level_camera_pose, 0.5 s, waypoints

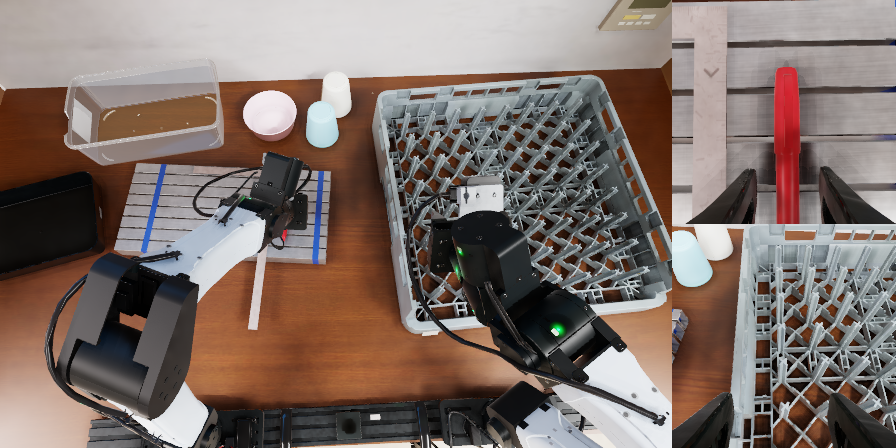R 173 555 229, -4 60 80, 100 -1 5, 47. L -100 742 328, 2 88 47, 100 0 -5, 32. Camera 795, 0 93 37, 100 0 0
R543639307496560580600499505047 L475685332502588547600500495032

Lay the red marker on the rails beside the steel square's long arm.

R543639307497560580600499505048 L475659327502589546600500495032
